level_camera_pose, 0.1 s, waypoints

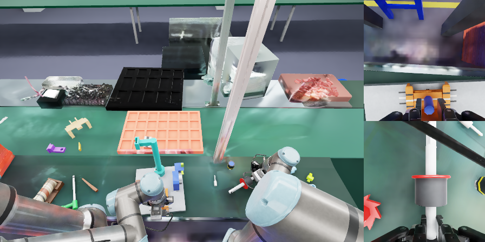R 377 940 473, -12 97 21, -47 -24 85, 16. L -105 931 330, -1 99 13, -100 0 -5, 27. Camera 974, 0 73 68, 100 0 0
R594735368488597521453476585016 L474733333499599513400500495027

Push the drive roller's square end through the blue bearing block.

R593730368489597521452477585000 L473729332499599512400500495027
